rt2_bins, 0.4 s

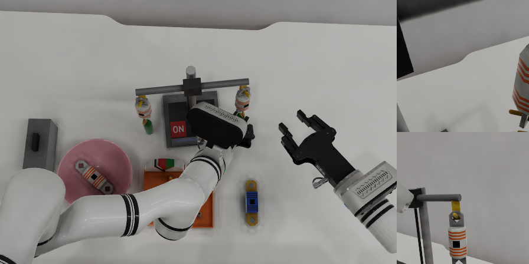R 407 -174 176, 78 60 -18, 61 -80 0, 36. L 443 -81 90, 68 -33 -66, -43 -90 0, 17. Camera 103 -10 1057, 31 1 -95, 3 -100 0

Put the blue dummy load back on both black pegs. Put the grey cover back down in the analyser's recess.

0 128 128 128 128 128 128 103 128 128 127 128 128 128 102
